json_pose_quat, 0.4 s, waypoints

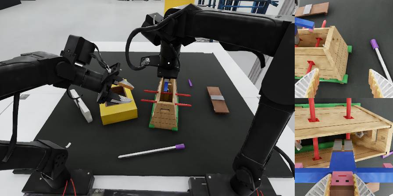R 301 -59 235, 43 -3 -90, 89 -11 43, 18. L 192 70 239, 15 -86 -50, -97 -3 -23, 46. Camera -208 -4 563, 76 3 -65, 4 -100 0
{"right": {"position": [0.301, -0.059, 0.235], "rotation": [0.158, 0.729, 0.648, 0.157], "gripper": 0.018}, "left": {"position": [0.192, 0.070, 0.239], "rotation": [0.269, 0.581, -0.641, 0.424], "gripper": 0.046}}

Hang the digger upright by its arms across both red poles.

{"right": {"position": [0.325, -0.068, 0.184], "rotation": [0.061, 0.745, 0.662, 0.056], "gripper": 0.000}}
